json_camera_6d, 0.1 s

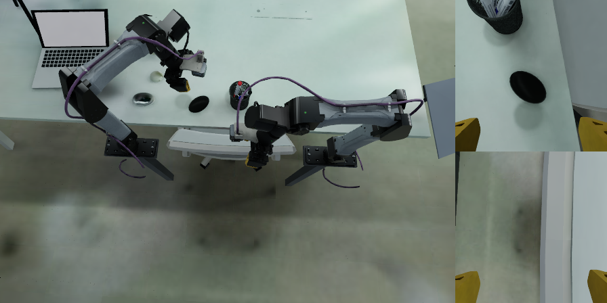R 64 -4 824, -48 42 77, -1 -88 48, 76. L -129 -253 904, 40 33 85, -23 94 -26, 70. Camera 1028, 0 -26 -97
{"right": {"position": [0.064, -0.004, 0.824], "rotation": [-0.878, -0.223, -0.425, -0.007, -0.880, 0.475], "gripper": 0.076}, "left": {"position": [-0.129, -0.253, 0.904], "rotation": [0.887, 0.089, -0.452, -0.226, 0.939, -0.259], "gripper": 0.070}}

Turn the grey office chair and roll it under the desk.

{"right": {"position": [0.065, -0.025, 0.812], "rotation": [-0.854, -0.246, -0.459, 0.036, -0.907, 0.420], "gripper": 0.075}, "left": {"position": [-0.129, -0.253, 0.904], "rotation": [0.887, 0.089, -0.452, -0.226, 0.939, -0.258], "gripper": 0.070}}
